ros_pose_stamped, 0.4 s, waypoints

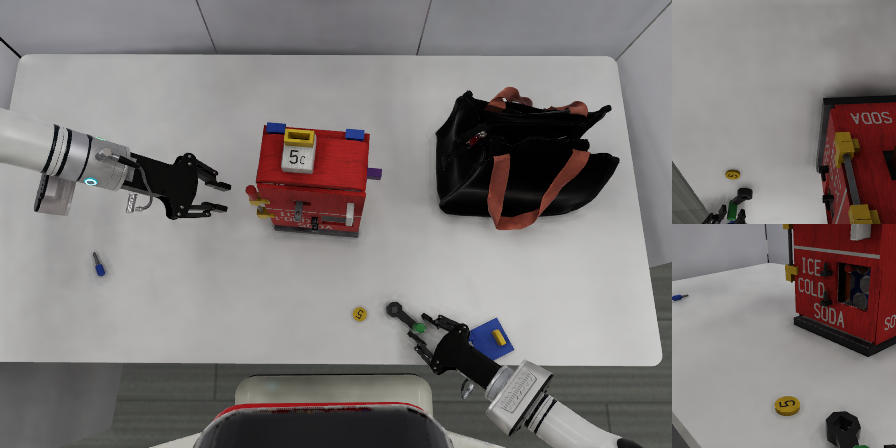R 185 -153 26, 58 70 -41, 77 -63 0, 31. L 364 158 199, -6 -74 -67, 99 -12 5, 26. Camera 147 -11 866, 25 0 -97, -1 -100 0
right_pose: {position: {x: 0.1853, y: -0.1534, z: 0.0265}, orientation: {x: -0.760, y: -0.360, z: -0.489, w: 0.231}}
right_gripper: {position: 0.0314}
left_pose: {position: {x: 0.3638, y: 0.1577, z: 0.1995}, orientation: {x: 0.690, y: 0.600, z: -0.288, w: 0.284}}
left_gripper: {position: 0.0255}

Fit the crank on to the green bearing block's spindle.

right_pose: {position: {x: 0.1882, y: -0.1490, z: 0.0242}, orientation: {x: -0.760, y: -0.358, z: -0.490, w: 0.233}}
right_gripper: {position: 0.0000}
left_pose: {position: {x: 0.3639, y: 0.1574, z: 0.1993}, orientation: {x: 0.691, y: 0.600, z: -0.287, w: 0.284}}
left_gripper: {position: 0.0265}
